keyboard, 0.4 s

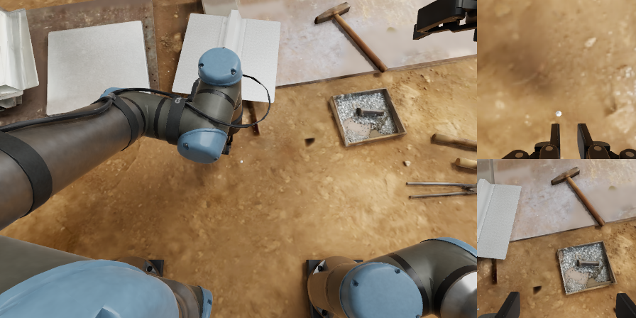R 314 319 323, 0 88 48, 100 1 -2, 87. L -23 699 312, 0 100 -1, 12 0 99, 19. Camera 758, 1 94 35, 100 -1 0

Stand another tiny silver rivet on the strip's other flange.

L> f4 s5 x1
